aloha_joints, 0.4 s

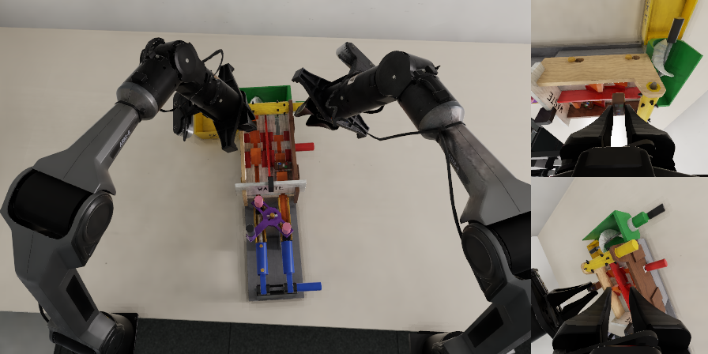R joints 21 106 -89 33 56 30, 387 -38 192, 18 54 -82, -34 -75 -57, 21. L joints -22 111 -91 -28 63 -104, 382 70 165, 9 -46 -88, 99 11 4, 14. Camera -3 12 840, 38 3 -93, 5 -100 -1
[-0.384, 1.934, -1.591, -0.485, 1.104, -1.820, 0.14, 0.370, 1.849, -1.561, 0.583, 0.980, 0.520, 0.22]

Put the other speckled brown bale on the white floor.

[-0.395, 1.953, -1.563, -0.530, 1.077, -1.808, 0.00, 0.370, 1.849, -1.561, 0.583, 0.980, 0.520, 0.22]
